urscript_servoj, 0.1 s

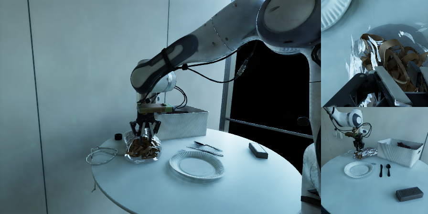R joints 18 7 -11 -112 0 119 23, 578 74 78, -1 0 -100, 29 96 0, 42. Camera 23 467 343, 75 -64 -16, -65 -76 4
servoj([0.3084, 0.1288, -0.1859, -1.9596, -0.0005, 2.0836, 0.4092])
rq_move(134)

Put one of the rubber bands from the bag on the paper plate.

servoj([0.3057, 0.1468, -0.1857, -1.9459, 0.0014, 2.0978, 0.3990])
rq_move(148)
